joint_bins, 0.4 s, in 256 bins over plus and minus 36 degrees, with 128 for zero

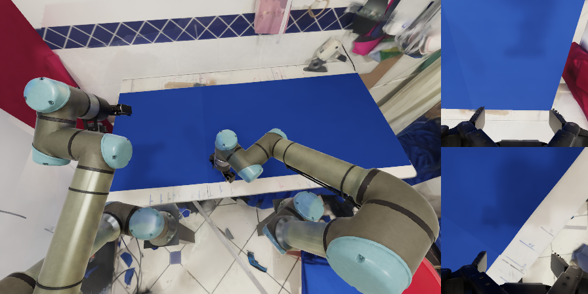R joints 125 -102 133 -122 -85 -91, 202 11 127, -3 8 -100, -81 -59 -2, 87. L joints 73 -128 112 -104 -83 -14, 367 380 435, 50 -1 -87, 1 100 -1, 87. Camera -123 30 1021, 47 -3 -88, -10 -99 -2

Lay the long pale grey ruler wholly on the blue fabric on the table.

181 145 143 111 118 95 254 128 128 128 128 128 128 255
